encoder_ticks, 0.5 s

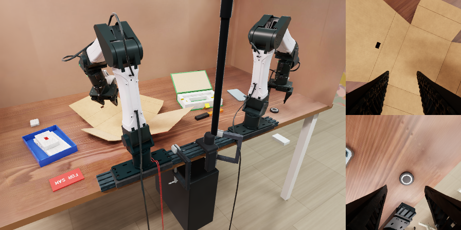R joints -72 83 50 -52 -2 -15, 77 -484 66, 5 -7 -100, -84 -54 0, 69. L joints 8 96 66 -44 18 44, 357 252 99, 31 -28 -91, -61 -79 3, 55. Camera -592 453 565, 76 -42 -49, -48 -88 0
1223,2996,2616,1459,2027,1872,69,2134,3136,2795,1550,2251,2543,55

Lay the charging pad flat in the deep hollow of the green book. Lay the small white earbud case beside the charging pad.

1219,2992,2614,1458,2028,1868,70,2250,3204,2899,1565,2264,2553,57
